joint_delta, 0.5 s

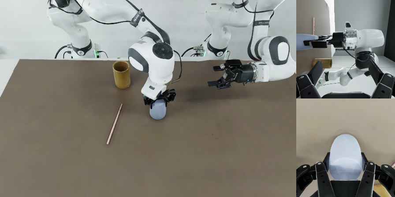R joints 16 27 27 -96 -12 120 40, 493 22 71, -4 2 -100, 15 -99 -3, 64. L joints -22 -5 24 -141 -88 91 46, 471 222 243, 12 -99 0, 0 0 100, 88. Camera 1035 -52 876, -59 3 -81, 2 100 2

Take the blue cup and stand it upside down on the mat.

R504504496510469500533459 L500501500500500500500500
